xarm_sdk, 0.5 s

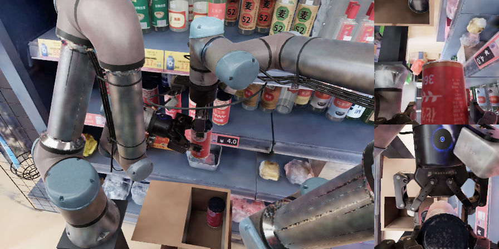R 233 -6 -149, 0 -1 -100, 100 -8 0, 65. L 231 -8 -200, -5 -94 -34, 100 -5 0, 81. Camera -328 -6 373, 74 6 -67, 8 -100 0
right.set_servo_cartesian([232.7, -5.6, -148.6, -179.8, 0.3, 85.3])
right.set_gripper_position(630)
left.set_servo_cartesian([231.4, -8.4, -199.6, 179.9, 70.2, 87.0])
left.set_gripper_position(786)

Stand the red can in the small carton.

right.set_servo_cartesian([225.8, -31.3, -153.7, -179.8, 0.4, 85.2])
right.set_gripper_position(237)
left.set_servo_cartesian([233.6, 30.6, -194.4, 179.9, 70.2, 87.0])
left.set_gripper_position(850)
